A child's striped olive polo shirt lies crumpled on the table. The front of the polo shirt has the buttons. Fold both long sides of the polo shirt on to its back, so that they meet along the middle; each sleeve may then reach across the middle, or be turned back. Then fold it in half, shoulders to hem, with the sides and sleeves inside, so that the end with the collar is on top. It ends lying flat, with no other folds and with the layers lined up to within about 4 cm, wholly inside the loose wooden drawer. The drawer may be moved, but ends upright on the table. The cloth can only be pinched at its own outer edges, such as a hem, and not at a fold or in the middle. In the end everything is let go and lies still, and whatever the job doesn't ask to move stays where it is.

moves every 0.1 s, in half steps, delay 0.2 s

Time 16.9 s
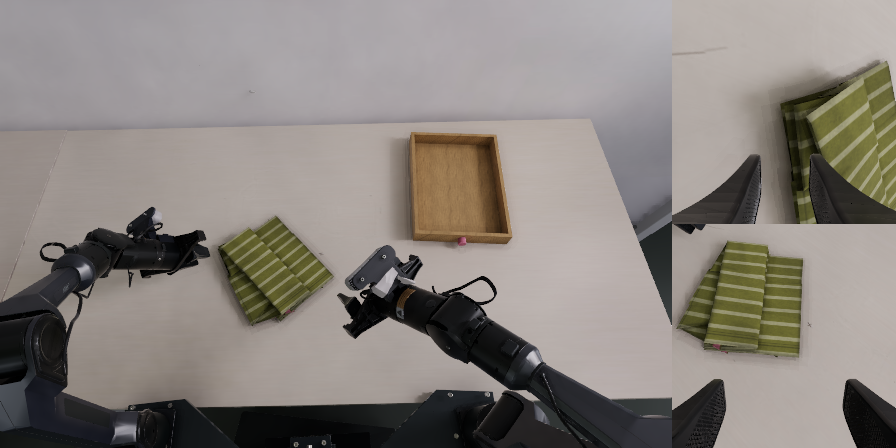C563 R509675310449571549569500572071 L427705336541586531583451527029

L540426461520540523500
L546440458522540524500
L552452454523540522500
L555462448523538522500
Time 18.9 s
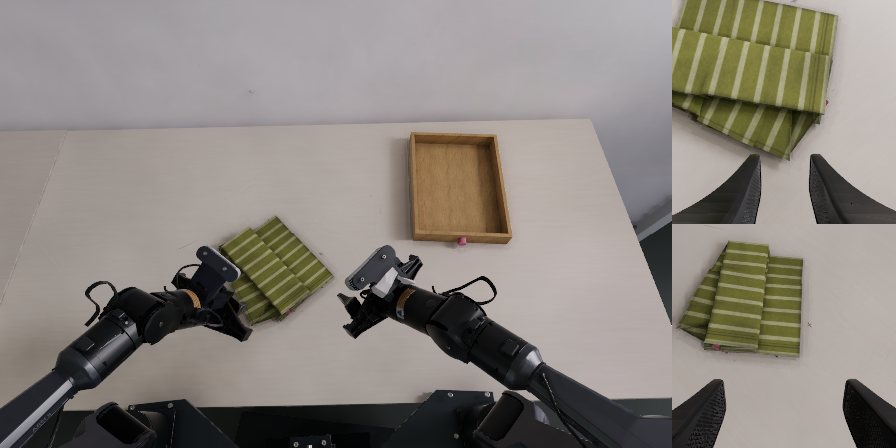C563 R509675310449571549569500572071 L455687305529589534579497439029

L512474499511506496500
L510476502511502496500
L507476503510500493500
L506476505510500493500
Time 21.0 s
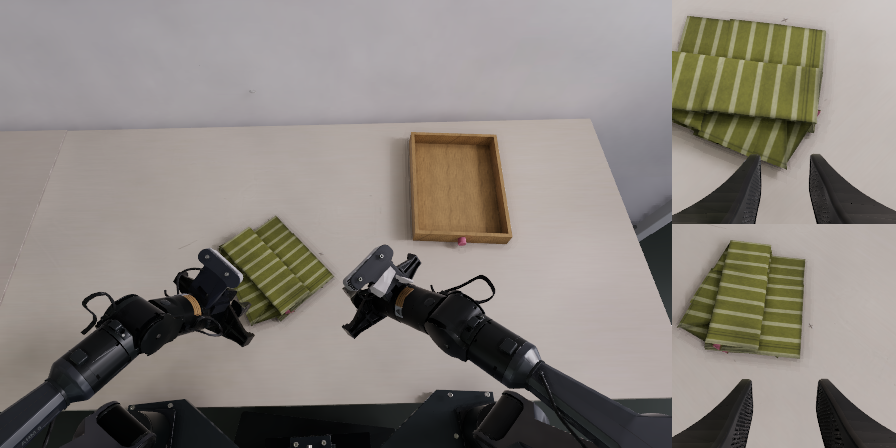C563 R508676310449572548567499574034 L457683305532587539576501435029

R486542520498462471500 L521530508494504495500
R486542520498460471500 L521532508494504495500
R486542520498458471500 L519534507493504497500
R485542517497456472500 L517536506493504497500
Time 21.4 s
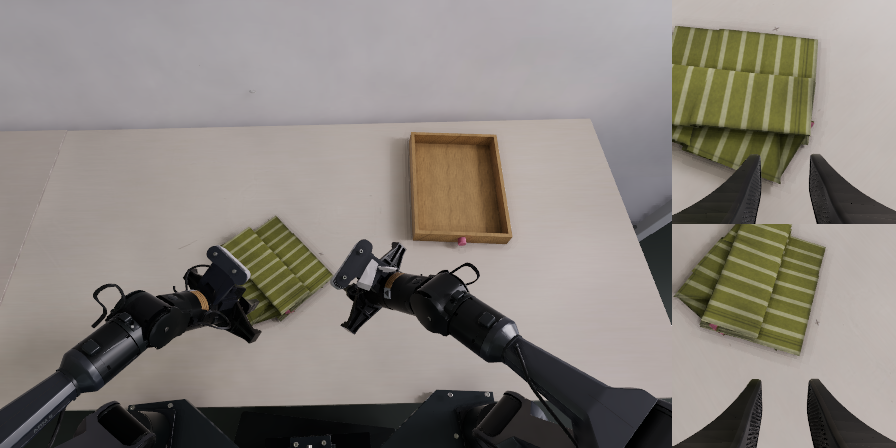C563 R505681313452579538552491585027 L461685307536586537574498433029

R487544518497456474500 L516536508493502497500
R487544518496456476500 L516536508493502497500
R487544518496456476500 L517534506493502497500
R488542516497454479500 L517534506495502497500
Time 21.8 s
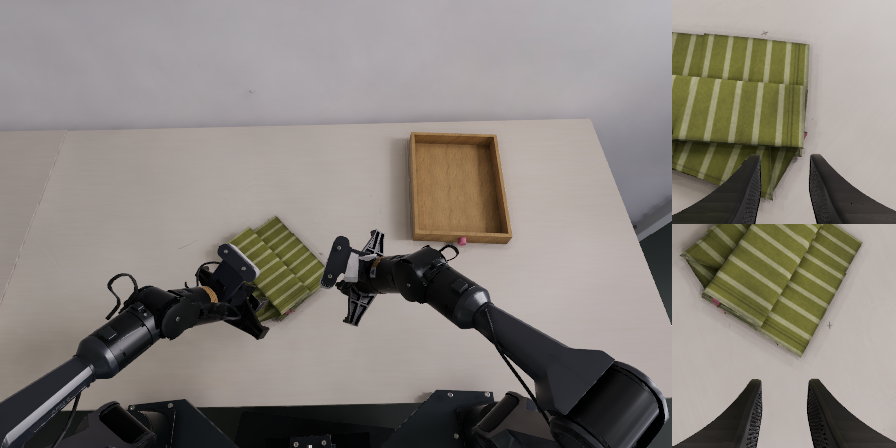C563 R502686316456586526529486595027 L464689308539585535573495431029

R488542516497454479500 L517534506495502497500
R488542516494454480500 L516534508495502497500
R488542516494454480500 L517534506495502497500
R491542515493454481500 L517534506495502497500
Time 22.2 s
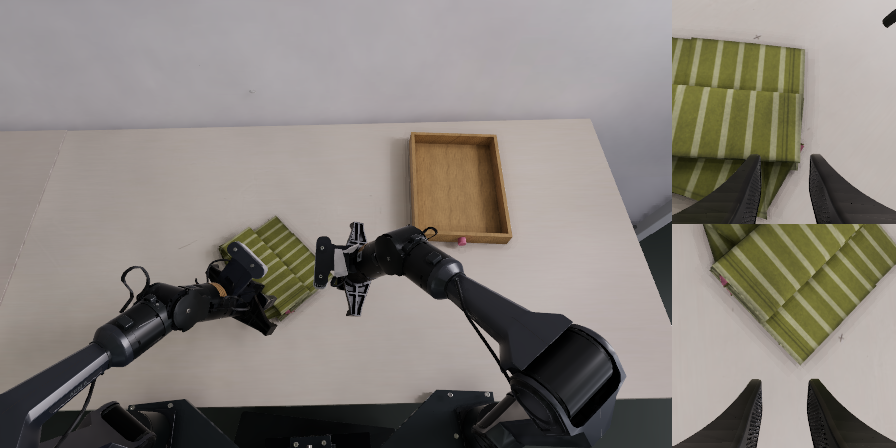C563 R499692320460591515502485599027 L467692310541585533572492431029

R493542514493454481500 L519532507495502497500
R493542514495452482500 L519532507
R495542515496452480500 L521530508496502498500
R495540515495452482500 L521526508497504496500
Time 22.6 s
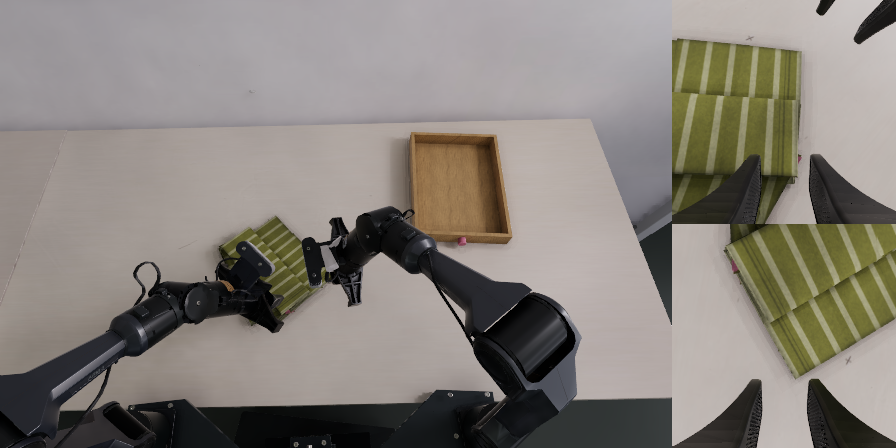C563 R496698323466594503477488597027 L470697312543585531571490430029

R497536512495456482500 L522522506
R499530506493464486500 L516518503
R501526503494470489500 L514516504
R502524501496474489500 L513516501
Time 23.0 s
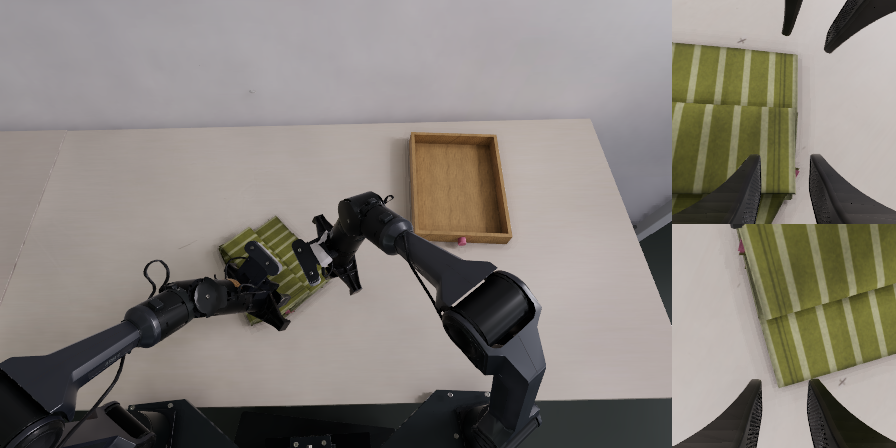C563 R494703326473596495454492588027 L473700313545584530569488429029

R502522501496476489500 L513516501496502498500
R501522503496476489500 L511516501
R500520500495478491500 L511516501
R503520499495478491500 L508514502
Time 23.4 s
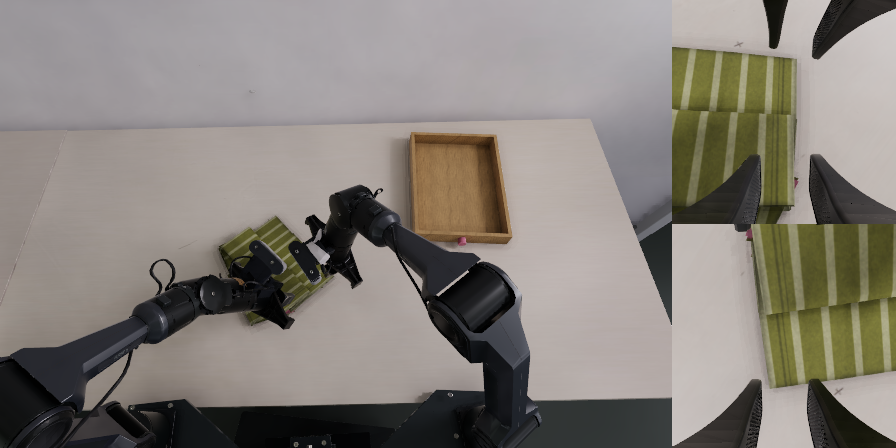C563 R493706328478597491443495582027 L475702314545584529569488429029

R504516497496484494500 L506512501
R507512494496490494500 L505510498
R507508494498494495500 L504508495
R507506494497496496500 L503508495
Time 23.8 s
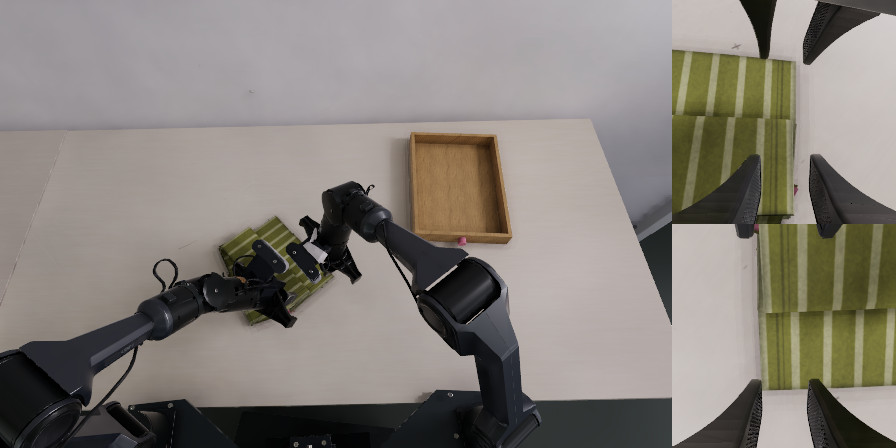C563 R492708329481598488436497576027 L476703315546584529569487429029

R507508494497496496500 L503506495
R505508494 L502506496
R505506494 L502504496
R504504495
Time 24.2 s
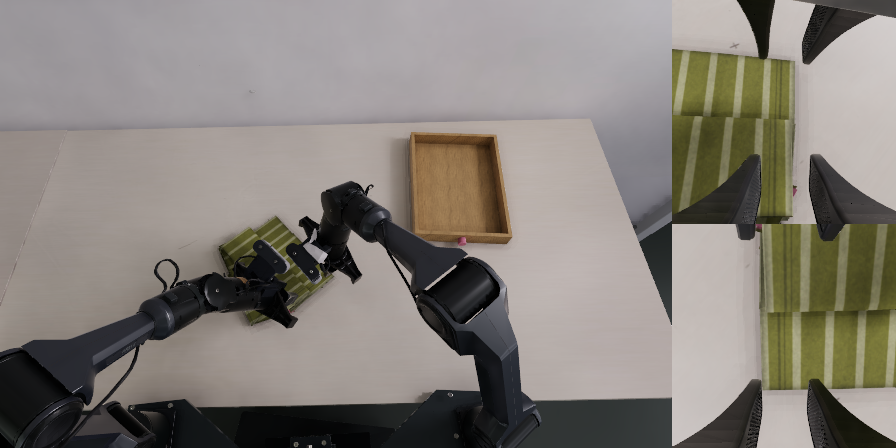C563 R493708329482598488435498576027 L476703315546584529569487429029

hold
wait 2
R501518498495500496500 L498516499
R504536497494500493500 L499532497
R504544497493500492500 L499544497
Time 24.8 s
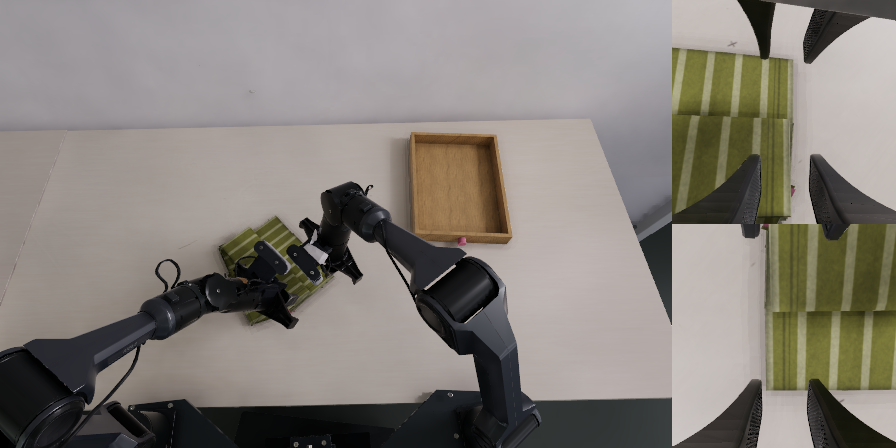C563 R493709328483598487434499575027 L476704315546584528569486429029

R501540498494502495500 L497544496
R499534502495502496500 L497538496
R498526504497502496500 L495532496
R496520505 L495526496
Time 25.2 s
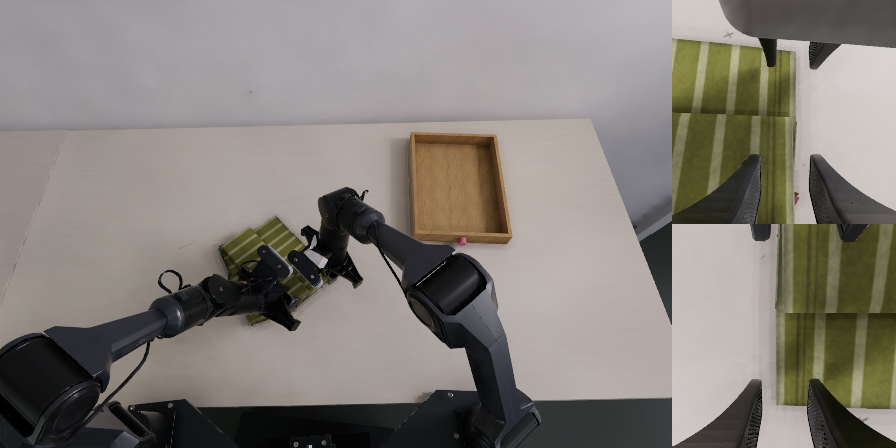C563 R494716327488598482433506574027 L477709315546584528569486429029

R496510505 L496518494
R495510506500502500500 L496516494
R494512508 L496518494
R495516506499504497500 L497522492
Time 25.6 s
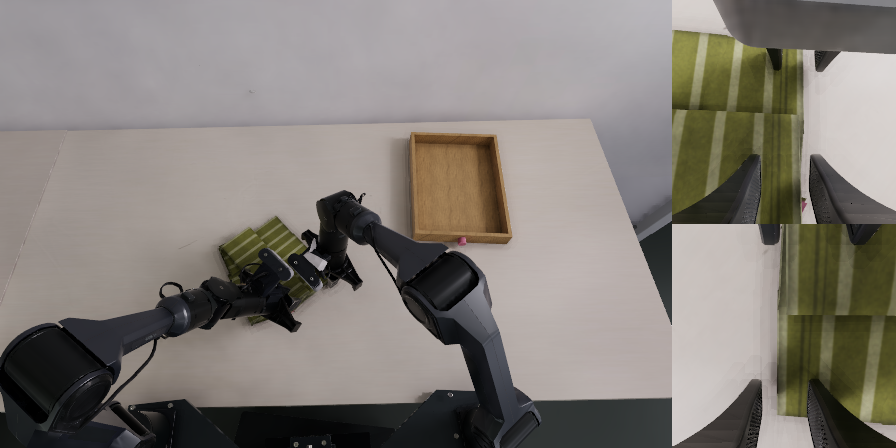C563 R495719327490597480433509574027 L477713315546584529569487429029

R496516505 L497522492
R498516504499502497473 L495518491497502501472
R500514500498502499473 L493514490497500501472
R502516496496502498486 L492512489496500503485
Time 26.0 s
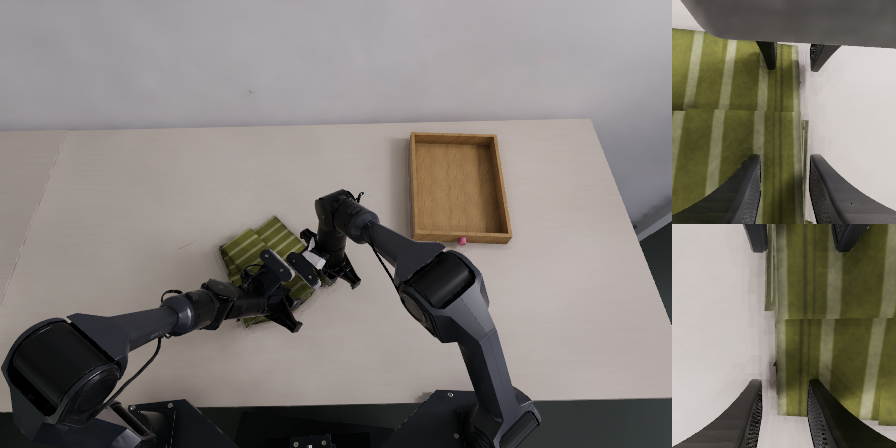C563 R494720328490597480433508574020 L477714316546584530569487429022

R502514496496502498489 L492510489496500503490
R502514496499502497489 L492510489496500503490
R502514496499502497489 L493510490496502503490
R504512497 L493508490
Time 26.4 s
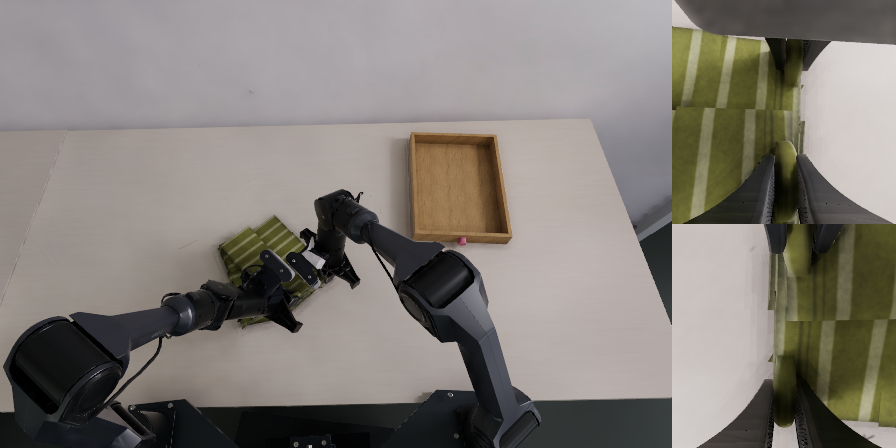C563 R493720328490597480433508574011 L477715316546584530569487429012

R502512496 L494506493
R502512496 L496506494
R501510498 L497504496
R501510498 L497504496
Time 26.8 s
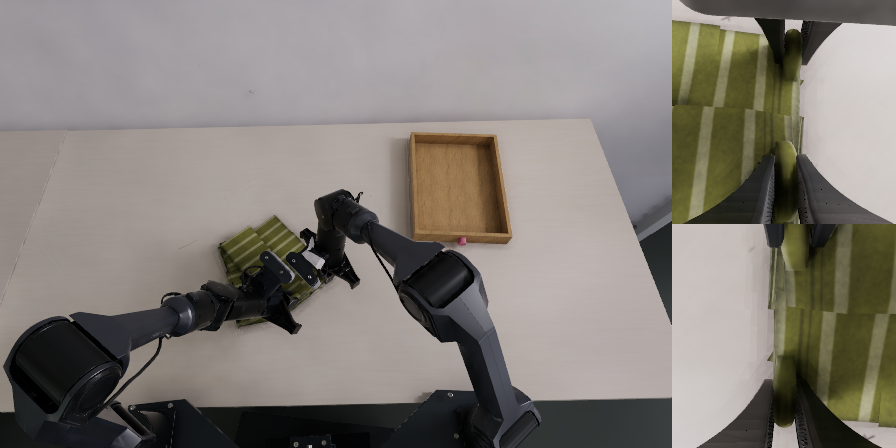C563 R493720328490597480434508574011 L477715315546584529569488428012

R502510496 L499504497
R502510496
R502510496
R501512498
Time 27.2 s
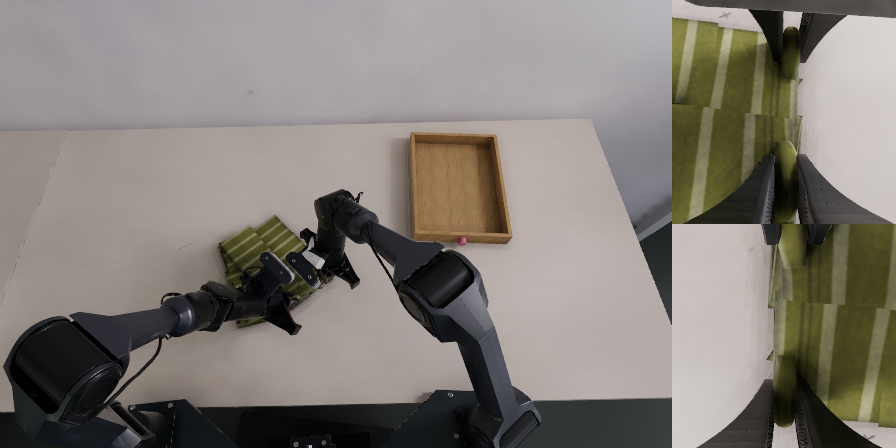C563 R493720328490597480434508574011 L477716315546584529569487428012

R501510498
R502510496
R502510496
R502510496
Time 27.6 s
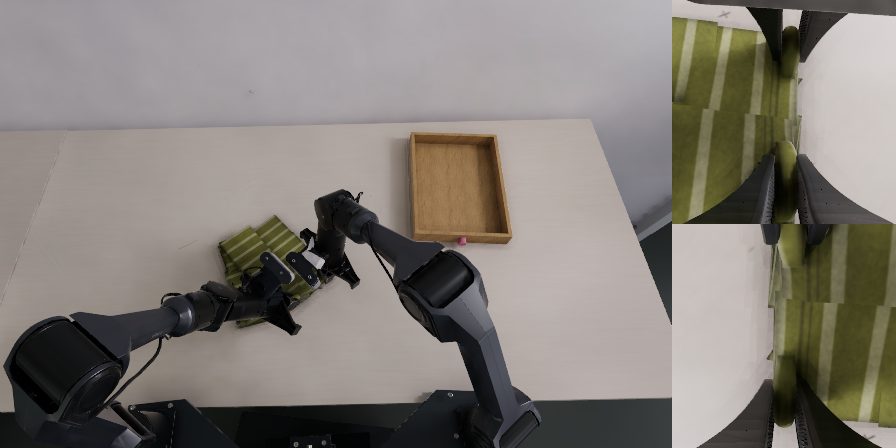C563 R493720328490597480434508574011 L477716315546584528568487428012

R501510498
R502510496 L496490498
R502510496 L495478497
R501510498 L489450490
R501510498 L484424488
R502510496 L474404479
R503510499 L464398472504498495490
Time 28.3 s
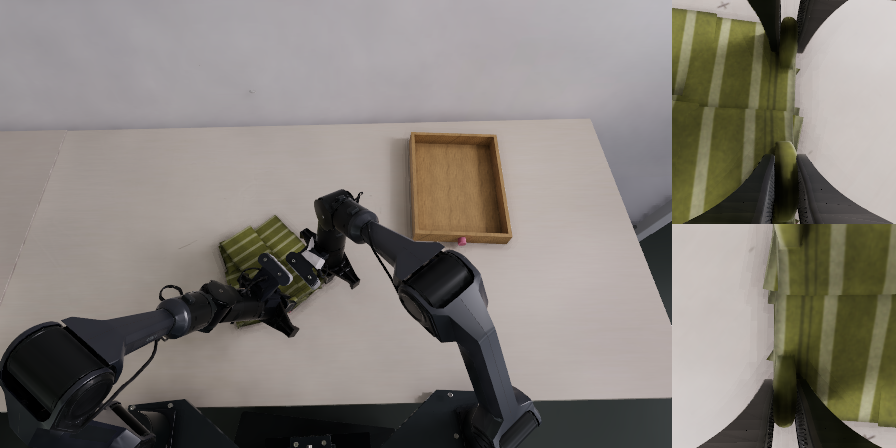C563 R493720328490597480434508574011 L475714313544586527568487428012

R503510499 L462416469504498495490
R503510499 L466438473
R503510499 L474454481
R503510499 L481460489506500496490
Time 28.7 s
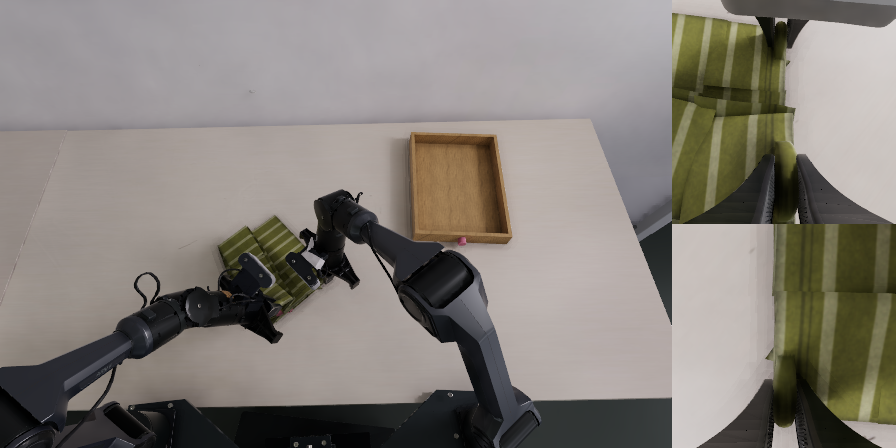C563 R493720328490597480434508574011 L469702307545586526569486429012

R503510499 L486462493506500496490
R503510499 L492466498506500496490
R503510499 L494468499506498496490
R503510499 L494470499507498494490
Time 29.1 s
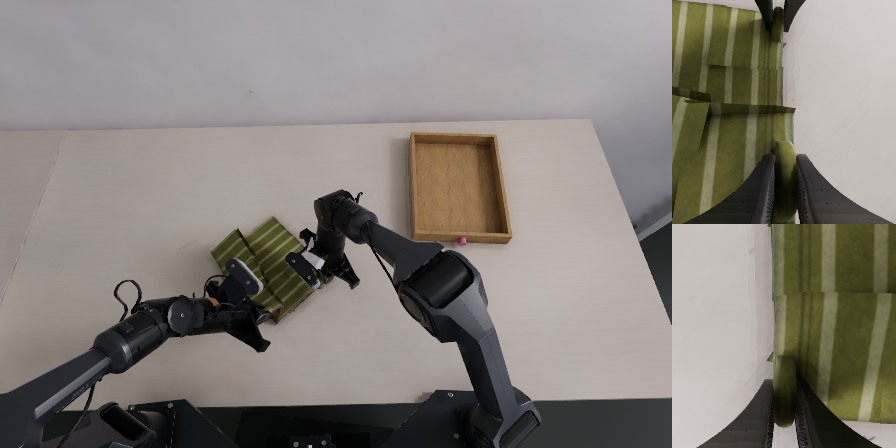C563 R493720328490597480434508574011 L465699303544586525568486428012

R503510499 L492470498507498494490
R503510499 L492470498507500494490
R503510499 L496470500506500496490
R503510499 L498474504508500497490
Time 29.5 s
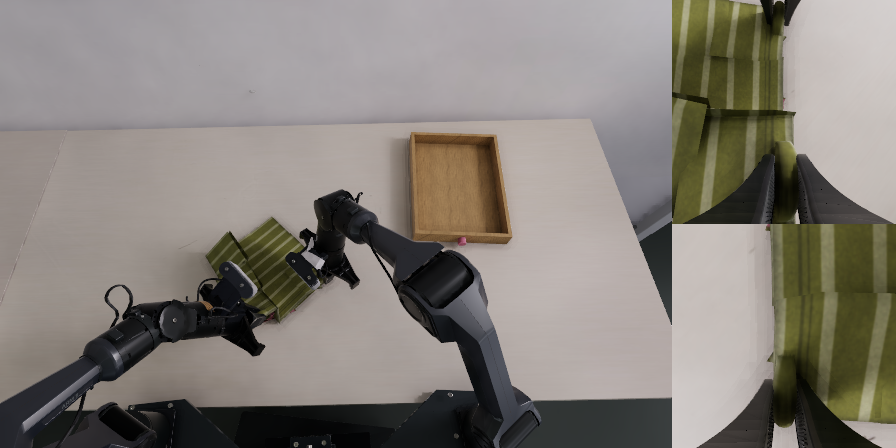C563 R493720328490597480434508574011 L463698301544586525569485429012

R503510499 L501476507508500497490
R503510499 L504476511507500494490
R503510499 L506474511507500494490
R503510499 L506474511509500495490
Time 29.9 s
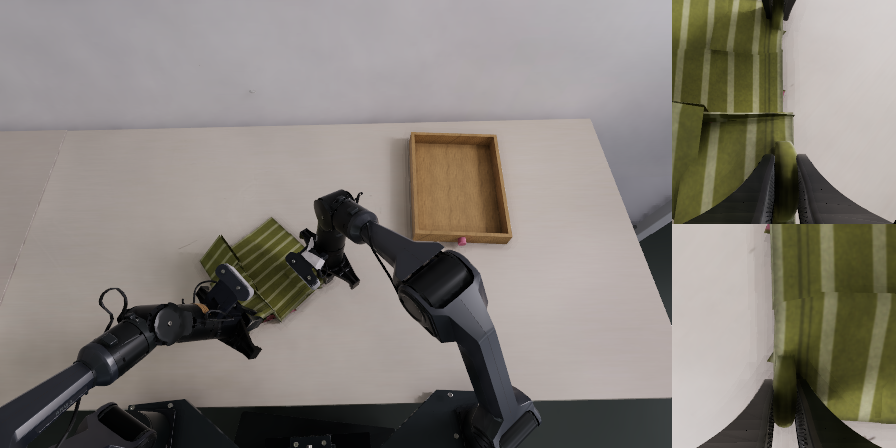C563 R493720328490597480434508574011 L462698300544586525569486429012

R503510499 L508474511507500494490
R503510499 L507478510506500496490
R503510499 L507484510505500498490
R503510499 L504488506
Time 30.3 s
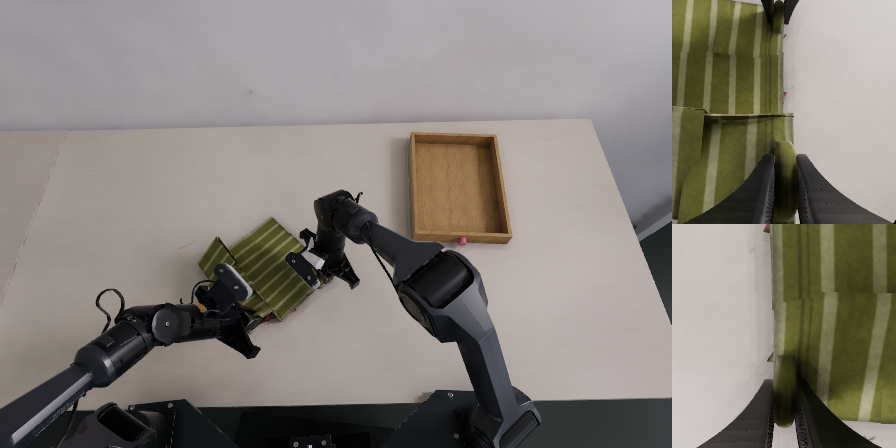C563 R493720328490597480434508574011 L462696300545585526568486428012

R503510499 L500494504
R503510499
R503510499
R503510499
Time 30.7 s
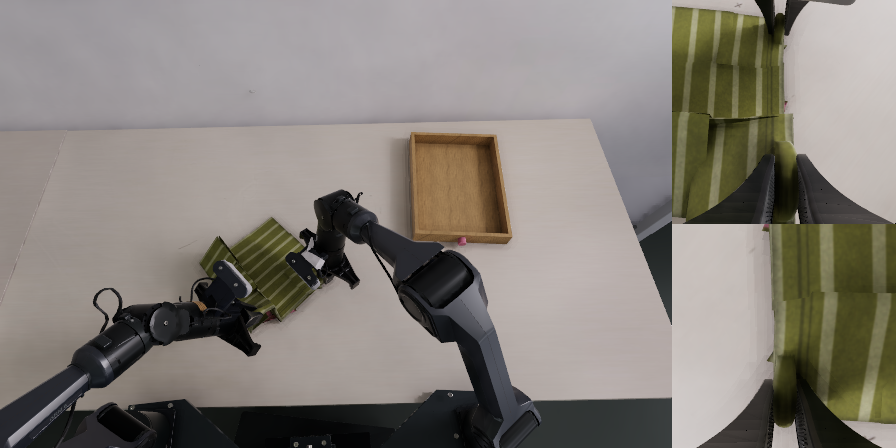C563 R493720328490597480434508574011 L462694302546584528569487428012

R503510499
R505504503500502500490 L495500496
R511496505502502501490 L493500492
R516480512506502505490 L482500483
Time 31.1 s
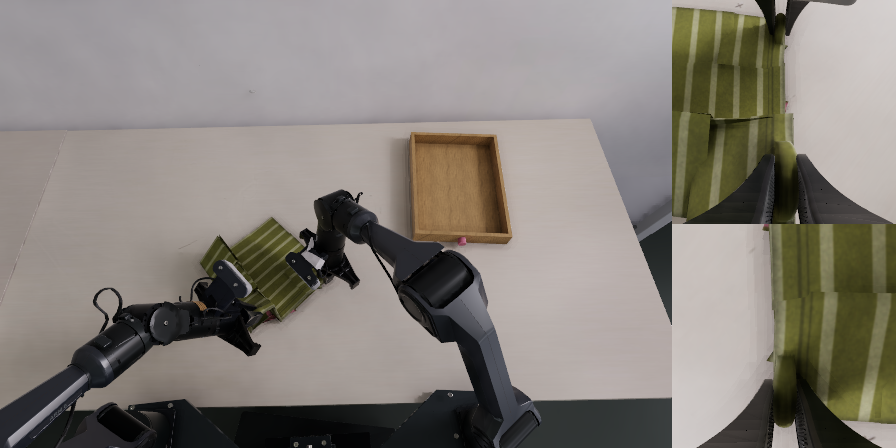C563 R493720328490597480434508574011 L462694302545585528569487428012

R522464519511502510490 L472502474501500503490
R521444530516502512490 L464506472502502505490
R517426539523502517490 L462506473503502508490
R508408544526502521490 L462502487502502510490
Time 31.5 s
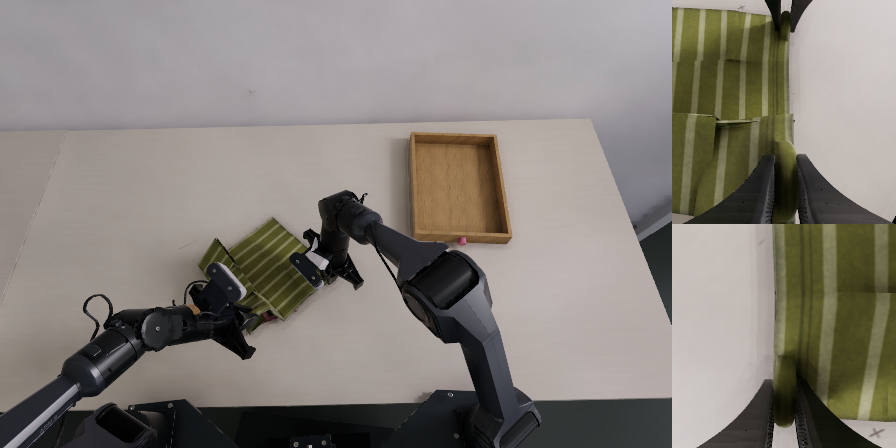C563 R496719328489598481434507575011 L460693300546584530568488428012

R507402547527502522490 L466498497504504511490
R507400552526504521490 L476490518506504511490
R507400556524506520490 L486480535507506512490
R508406554522506519490 L493474543508506511490
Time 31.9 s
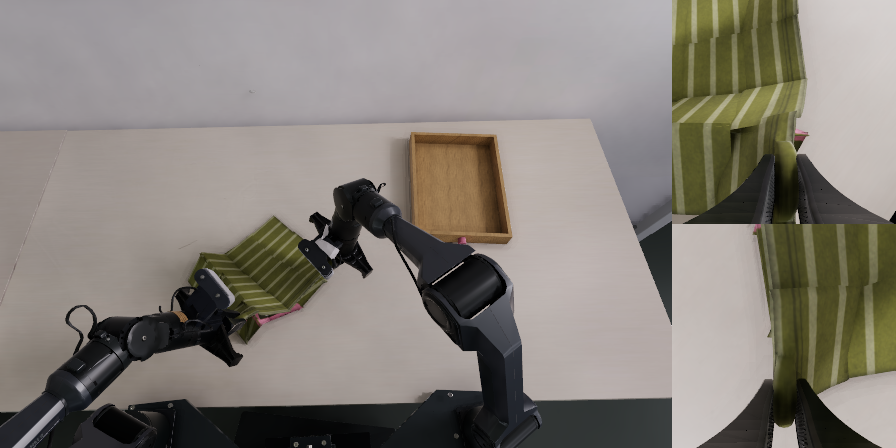C563 R498709333482598491434494575011 L454692298542585531568493427012

R506402558524508520490 L496472551507508510490
R509400555525508518490 L497470554507510510490
R509400555525508518490 L498468556508512511490
R514392560526512519490 L496454569511516514490
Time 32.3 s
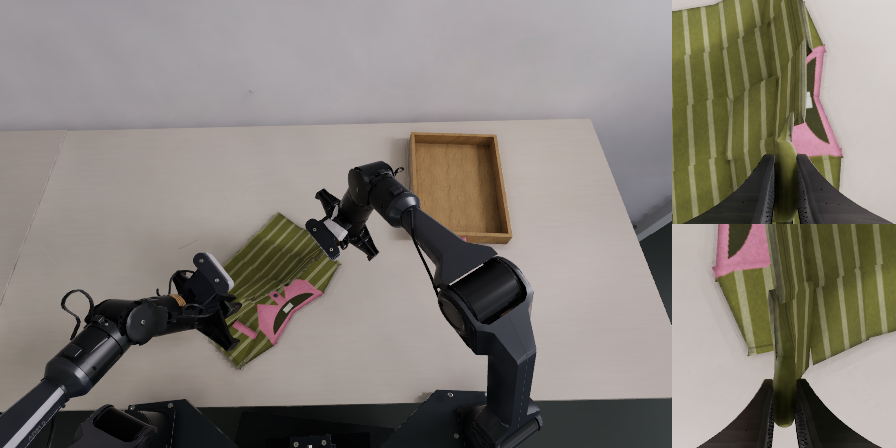C563 R499698342474597502438482576011 L453687306539585535566500425012

R516382565528514520490 L495440582514518518490
R519376568530518521490 L493426591517522519490
R519372568530518521490 L491422595518524517490
R520374565530520521490 L488420596520526518490
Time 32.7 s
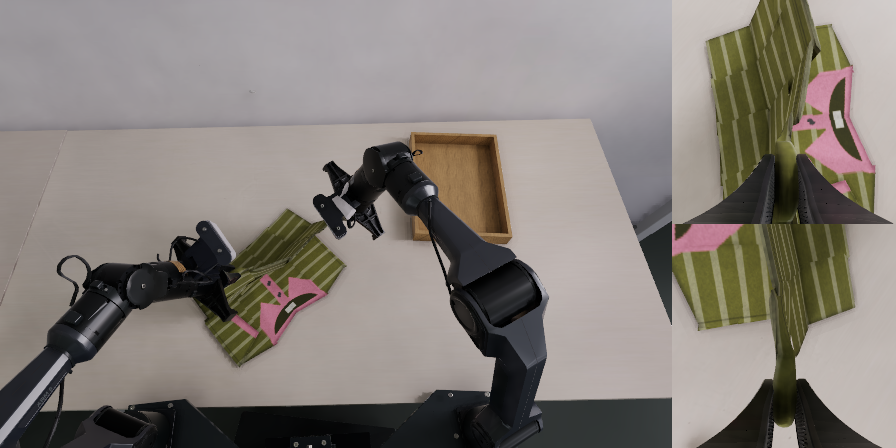C563 R501686351467593515444468576011 L453677318536585538560510421012

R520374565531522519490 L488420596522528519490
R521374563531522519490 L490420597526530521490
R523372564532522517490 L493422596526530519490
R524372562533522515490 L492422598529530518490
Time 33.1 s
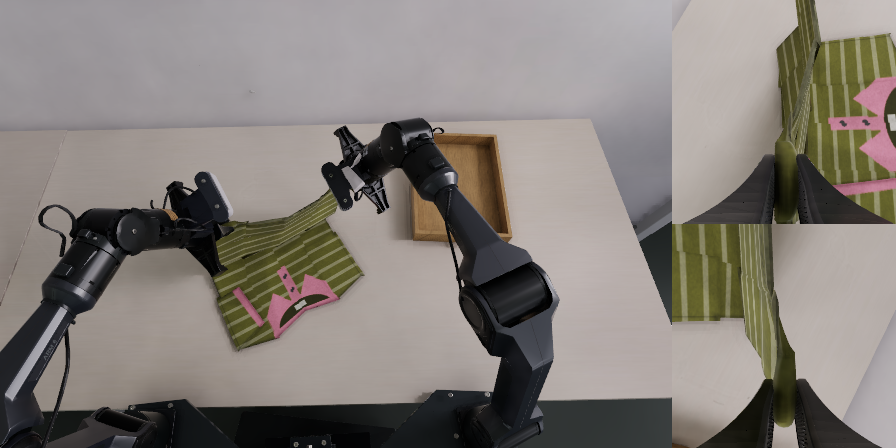C563 R504671362462588530454454576011 L452662335534583545547526416012

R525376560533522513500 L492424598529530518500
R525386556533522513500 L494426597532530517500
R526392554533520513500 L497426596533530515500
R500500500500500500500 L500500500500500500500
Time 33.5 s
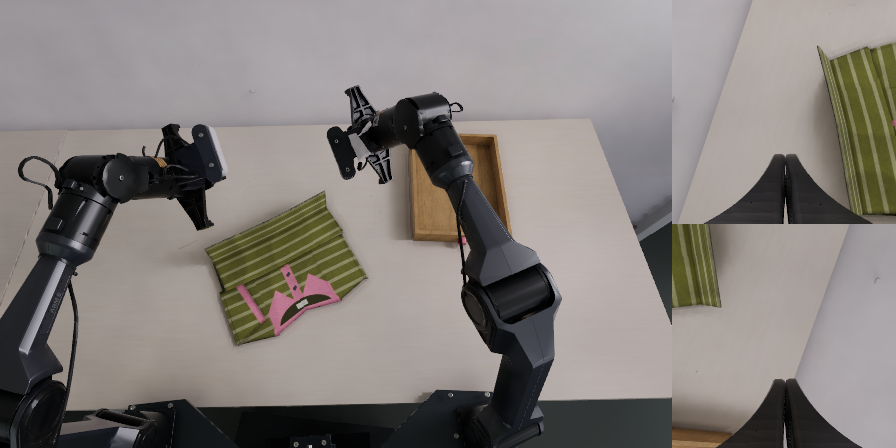C563 R506654372461579547466440572000 L451648351534577554530545416000

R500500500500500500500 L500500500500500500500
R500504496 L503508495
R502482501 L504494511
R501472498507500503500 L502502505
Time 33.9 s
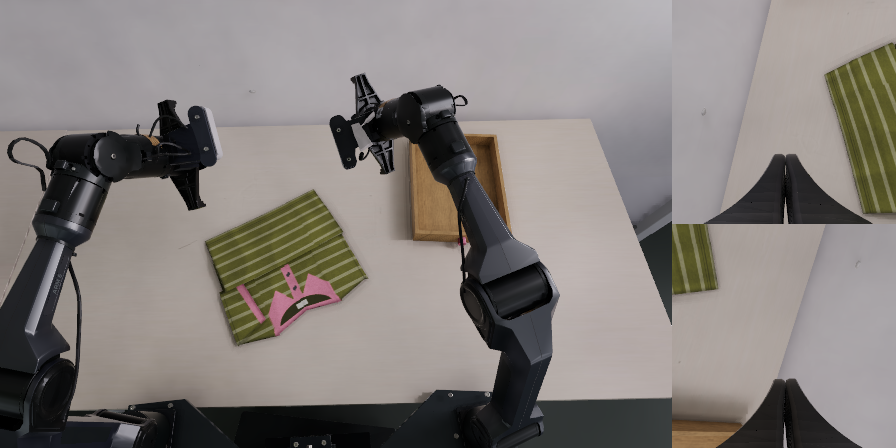C563 R508653375462577551469437571000 L449643356534575557525551418000

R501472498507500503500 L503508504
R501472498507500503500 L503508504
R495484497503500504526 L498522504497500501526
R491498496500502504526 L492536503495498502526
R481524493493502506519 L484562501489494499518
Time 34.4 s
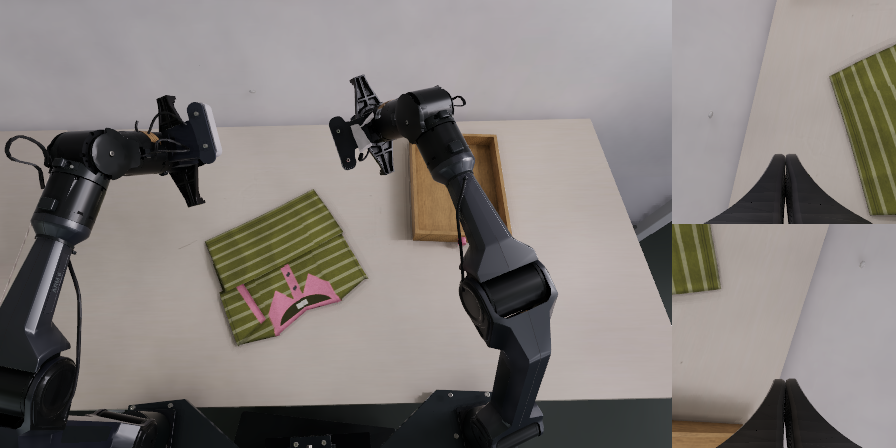C563 R508653375462578551468438572003 L450642357534574558524553418004

R473546492487502505500 L478580501487492500500
R472548494487502505500 L477576502487492499500
R469558495484504506500 L479578503487492499500
R469566495481504507500 L479580503488490497500
